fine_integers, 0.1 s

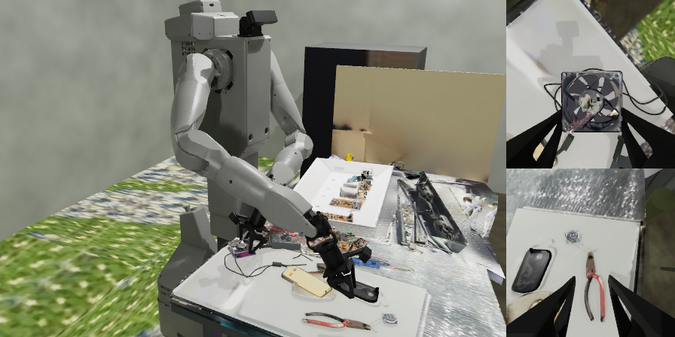R 748 -447 129, 52 13 -85, 25 -97 0, 51. L 312 -341 81, -22 -35 -91, -83 56 -2, 78. Base. Head 0 68. Camera 1116 -1491 888, -53 78 -34, 83 56 0
74751,-44719,12908,-29305,-3769,-8463,5104,31182,-34052,8050,12901,-24351,3016,7809,0,0,0,0,11811

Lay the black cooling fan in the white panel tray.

74746,-44705,12906,-29304,-3784,-8460,5196,31241,-31761,9843,13622,-23976,3260,3787,0,-2,4,0,11803
